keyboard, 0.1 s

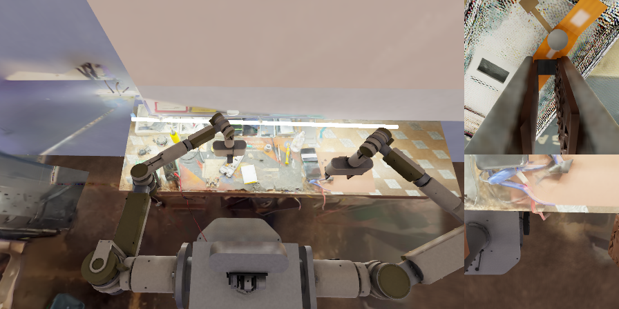R 434 1121 336, 2 100 1, 100 -2 1, 84. L -26 1294 482, 0 100 0, -100 0 -2, 8. Camera 1314, -1 93 36, 100 1 0

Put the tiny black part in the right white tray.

L> r4 x4
